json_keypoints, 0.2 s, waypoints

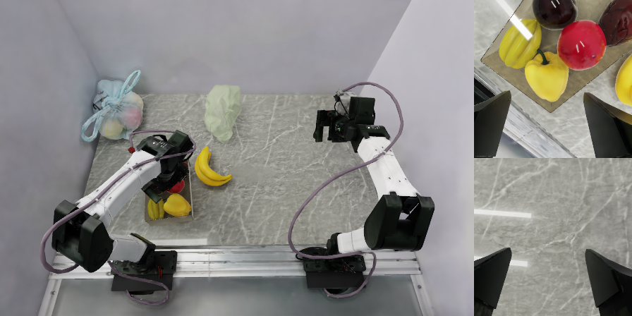R 384 -307 201, 72 10 -68, 9 -99 -5, 87. L 205 235 147, 22 33 -92, 78 -63 -4, 86. Camera -176 36 950, 52 -3 -85, -2 -100 2
{"right": {"points": [296.6, -319.5, 282.5, 378.6, -254.2, 203.4, 388.5, -360.2, 198.0]}, "left": {"points": [177.9, 195.8, 257.1, 246.1, 202.0, 145.1, 163.1, 268.5, 148.9]}}

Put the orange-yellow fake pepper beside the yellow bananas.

{"right": {"points": [296.7, -319.5, 282.6, 378.7, -254.2, 203.6, 388.7, -360.2, 198.2]}, "left": {"points": [175.1, 199.5, 256.2, 240.2, 197.1, 142.2, 159.0, 265.7, 144.0]}}
